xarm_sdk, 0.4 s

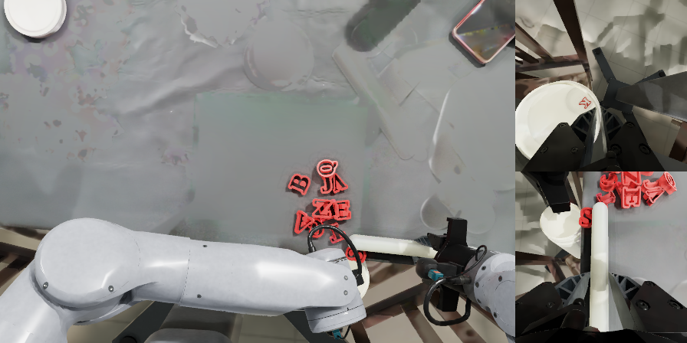R 173 -364 26, 1 32 -95, 100 -5 0, 26. L 80 -206 -41, -30 -6 -95, -34 94 5, 5. Camera 366 -124 819, -9 4 -99, 4 -100 -5
right.set_servo_cartesian([172.5, -364.5, 25.7, -179.8, -18.8, 87.2])
right.set_gripper_position(266)
left.set_servo_cartesian([80.3, -206.2, -41.1, 176.7, -17.6, -158.9])
left.set_gripper_position(52)

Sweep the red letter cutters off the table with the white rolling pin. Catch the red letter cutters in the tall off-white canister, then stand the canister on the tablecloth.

right.set_servo_cartesian([145.8, -363.7, 25.8, -179.8, -18.7, 87.3])
right.set_gripper_position(0)
left.set_servo_cartesian([80.1, -211.2, -41.5, 176.6, -17.7, -158.9])
left.set_gripper_position(0)
